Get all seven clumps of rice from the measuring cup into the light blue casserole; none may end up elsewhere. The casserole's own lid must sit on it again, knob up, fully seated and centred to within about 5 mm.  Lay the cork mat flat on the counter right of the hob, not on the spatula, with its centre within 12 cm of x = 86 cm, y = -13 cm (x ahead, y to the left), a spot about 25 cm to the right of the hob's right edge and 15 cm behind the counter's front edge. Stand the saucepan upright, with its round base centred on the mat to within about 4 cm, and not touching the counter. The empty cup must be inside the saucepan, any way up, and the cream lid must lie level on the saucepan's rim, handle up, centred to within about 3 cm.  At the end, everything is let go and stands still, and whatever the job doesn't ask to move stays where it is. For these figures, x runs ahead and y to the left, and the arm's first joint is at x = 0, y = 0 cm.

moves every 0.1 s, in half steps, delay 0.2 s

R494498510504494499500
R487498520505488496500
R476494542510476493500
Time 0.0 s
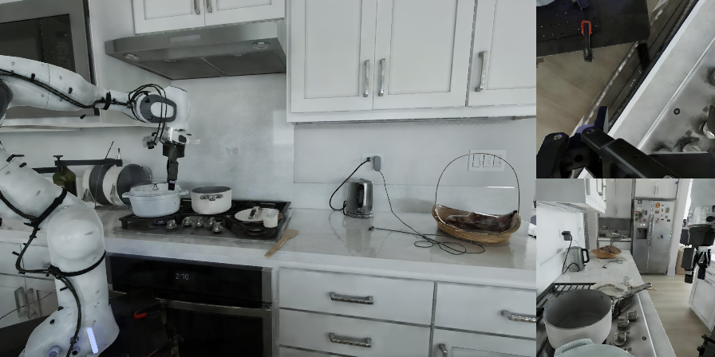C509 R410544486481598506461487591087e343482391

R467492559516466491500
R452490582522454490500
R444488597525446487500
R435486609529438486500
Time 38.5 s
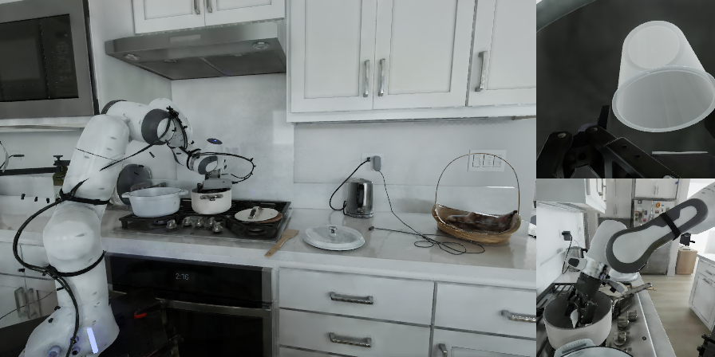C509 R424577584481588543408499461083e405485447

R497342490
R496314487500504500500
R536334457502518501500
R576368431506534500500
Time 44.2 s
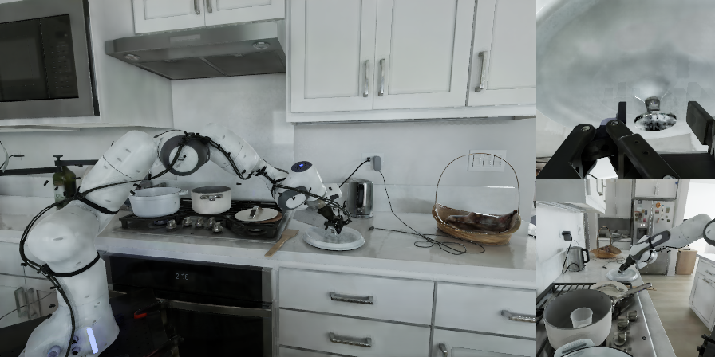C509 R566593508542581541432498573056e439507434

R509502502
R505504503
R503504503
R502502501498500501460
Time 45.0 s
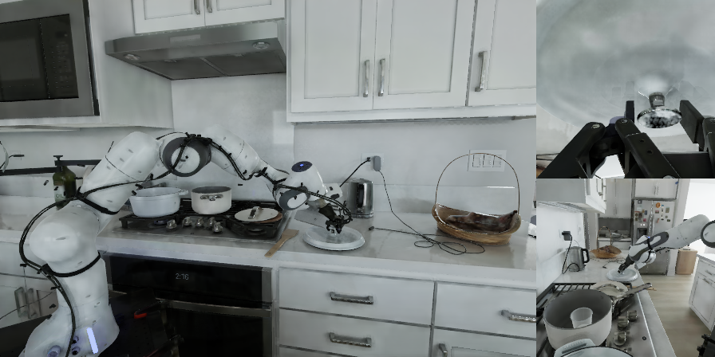C509 R567593508544581540432500574034e439508436

R496500501501500502467
R496500501501500502467
R496500501
R496500501
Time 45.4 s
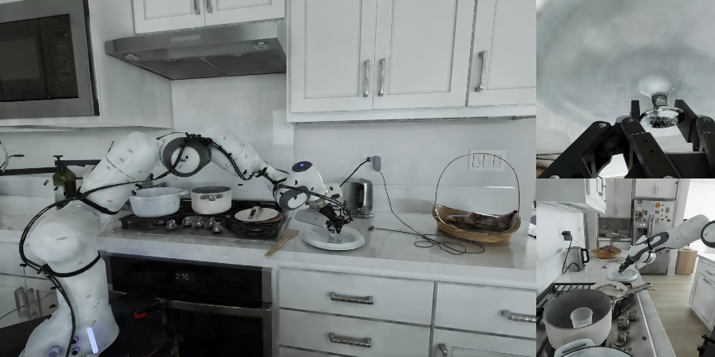C509 R567593508543581540432500574034e439508436

R496500501
R496500501
R496486501
R496472501
R496452501
R496432501
R498422501
R500412500
R504414499500500494490
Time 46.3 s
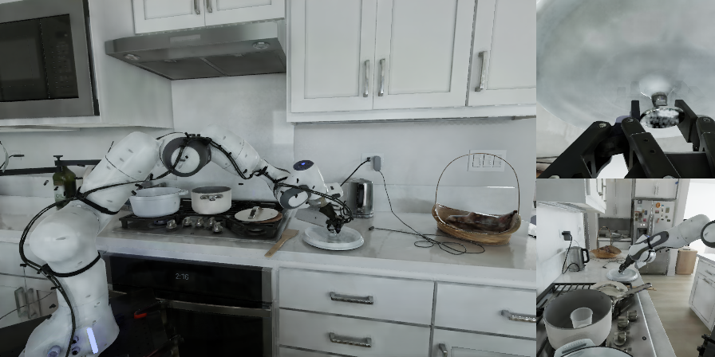C509 R566593508540583539432498573034e439508436

R508418498502500491490
R512420499503502489490
R514422498503502489490
R514422498503502489490
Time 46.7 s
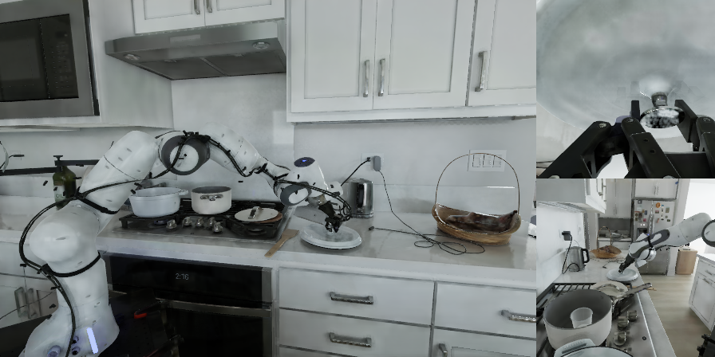C509 R565592508538584539432497573034e438507435

R514422498503502489490
R514428498503502489490
R510446499502500491490
R504474499
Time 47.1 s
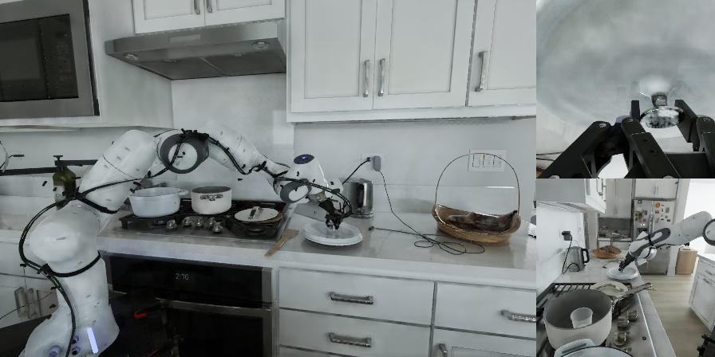C509 R566586508541582540432498573034e437505435

hold
R498518501
R498520501
R501514502
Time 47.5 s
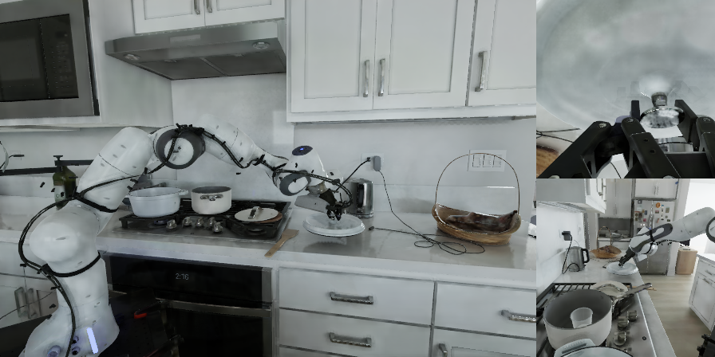C509 R567581508543581540432499574034e436503434

R505506503
R507500504
R509498504
R507498504
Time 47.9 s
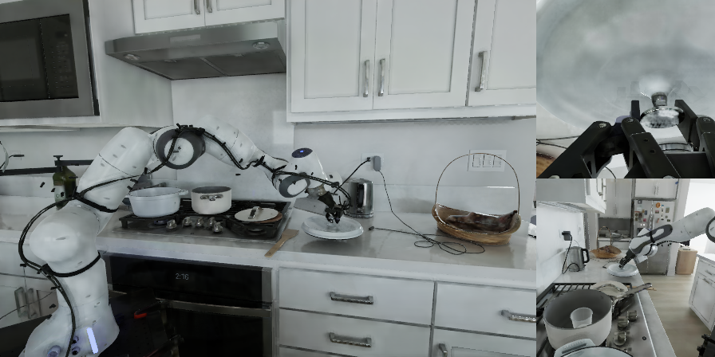C509 R566582507542582540432499574034e436503434

R507500502
R505500503
R505500503
R505498503
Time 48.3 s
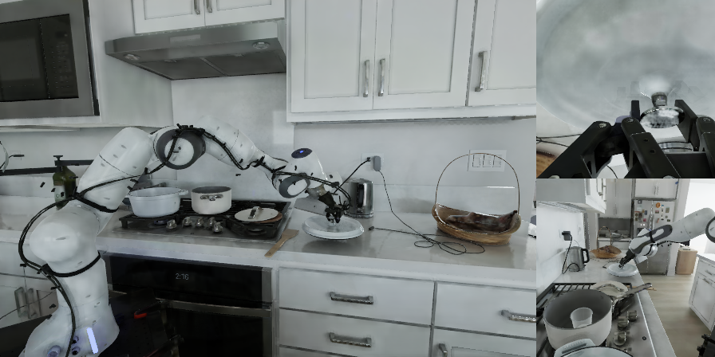C509 R566582508543581540432500574034e436503435

R505498503
R502498501
hold
hold
hold
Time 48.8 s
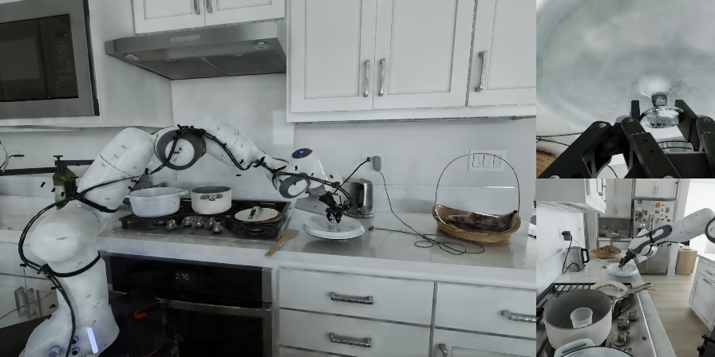C509 R567582508543581540432500573034e436504435

hold
R487482504
R474464509
R443434518500498500490
R413406522499494502490
R369386528497486503490
R332380530493478506490
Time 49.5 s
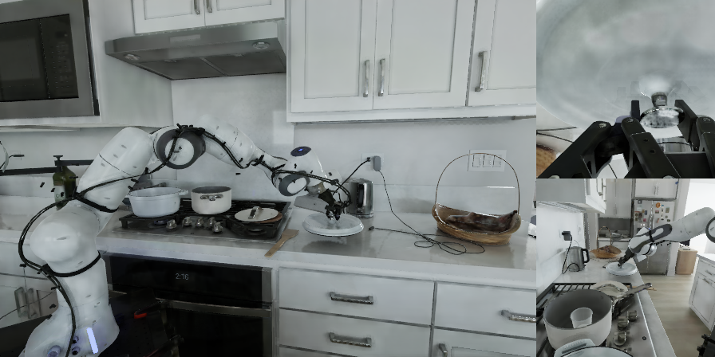C509 R565577511544580541431501572034e433501435

R305382529492472508490
R291388525490468509490
R286398522490466509490
R287406517490466507490
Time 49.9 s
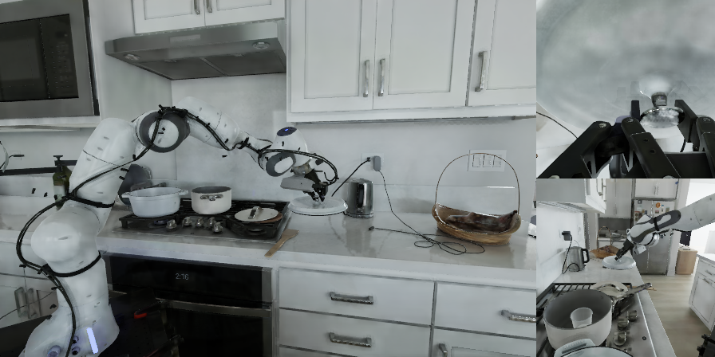C509 R543556522537581546421502561034e419488432

R287420517491466505490
R287430519491466505490
R284446522491466505490
R285456524491466505490
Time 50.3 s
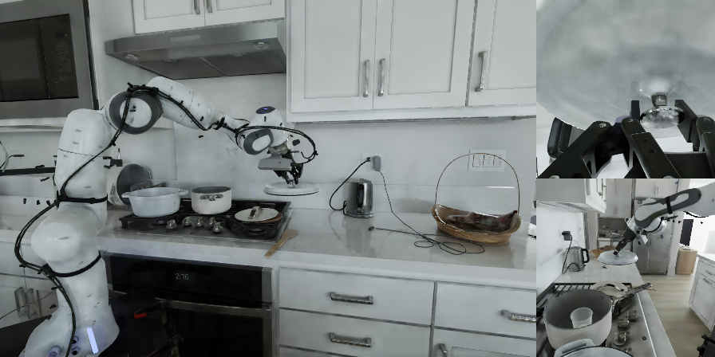C509 R515542530527583549411503545034e402479429

R285470524491466505490
R287480526491466505490
R289492525492466502490
R293498524492466502490
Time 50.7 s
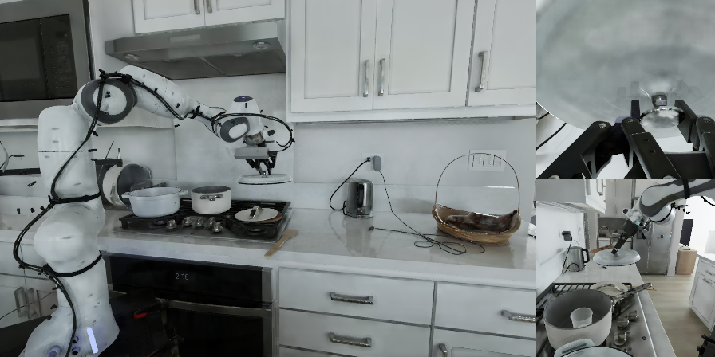C509 R486536539517585550404503527034e388474425

R295502524492466502490
R299504523492468502490
R301502524492468502490
R304502525494468502490
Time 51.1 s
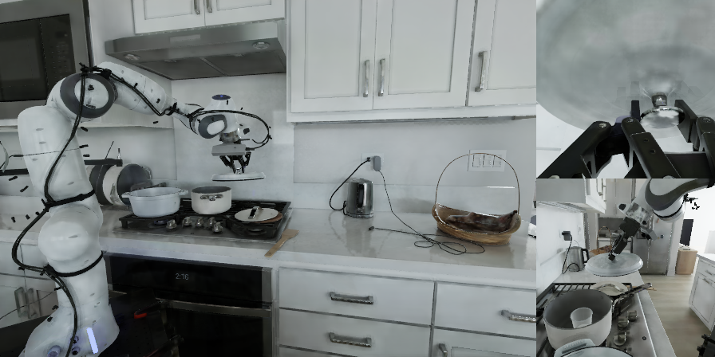C509 R459536547508586550401503510034e378473423

R306500527494468502490
R310500526494468502490
R312500527492468502490
R317498528492468502490
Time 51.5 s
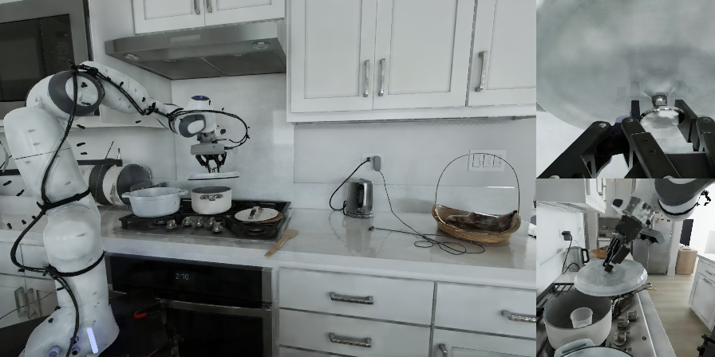C509 R429536555499588548400503491034e370473421

R318498532493468504490
R321496535493470504490
R322492541493470504490
R324490547493472506490
